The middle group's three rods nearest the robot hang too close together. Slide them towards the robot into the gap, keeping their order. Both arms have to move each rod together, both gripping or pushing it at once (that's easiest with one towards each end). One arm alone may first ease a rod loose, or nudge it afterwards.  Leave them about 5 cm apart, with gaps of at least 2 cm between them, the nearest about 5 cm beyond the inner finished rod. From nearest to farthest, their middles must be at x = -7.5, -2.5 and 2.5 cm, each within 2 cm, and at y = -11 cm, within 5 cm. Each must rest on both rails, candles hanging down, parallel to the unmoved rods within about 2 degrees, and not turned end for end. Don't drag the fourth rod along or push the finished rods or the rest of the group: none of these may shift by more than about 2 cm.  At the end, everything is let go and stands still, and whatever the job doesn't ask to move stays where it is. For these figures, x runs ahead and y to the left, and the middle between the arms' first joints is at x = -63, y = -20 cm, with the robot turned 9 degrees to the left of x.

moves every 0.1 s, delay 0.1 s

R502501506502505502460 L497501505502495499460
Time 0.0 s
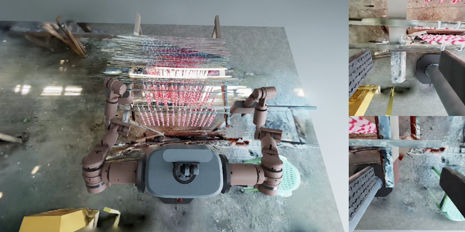C568 R614793369499600501600501501082e634759324 L416784379503600503600497502083e405754332

R508501512504511503460 L493503509503490497460
R508501510503510502464 L493503508502491497463
R508501510503509502476e513498496 L493504507503490497475
R508501513504511503490e515498494 L492504509504488497490
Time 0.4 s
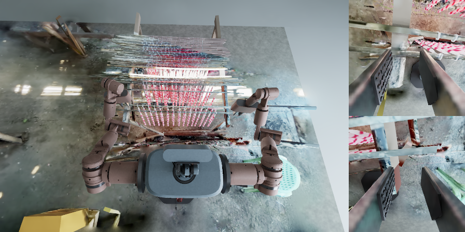C568 R615793373495600505599505487029e635760323 L415784383506599508599492514029e405755332

R509500511504509502500 L493504507502491498500
R509501510504510502500 L493504508502491498500
R509501512504512503500 L492504510503489497500
R508501510503509502500 L493503508503490497500
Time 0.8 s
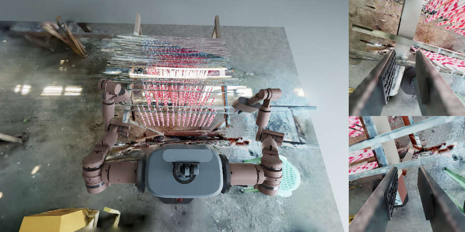C568 R617794378492599511595511472024e637761321 L412785387509599514595487529023e405757330

R508501510504509502500e510500494 L493504507503490497500
R509501513505512503500e511501493 L492504509503489497500
R510501510503509502500 L493504507502491498500
R509501510503509502500 L493504508503491498500
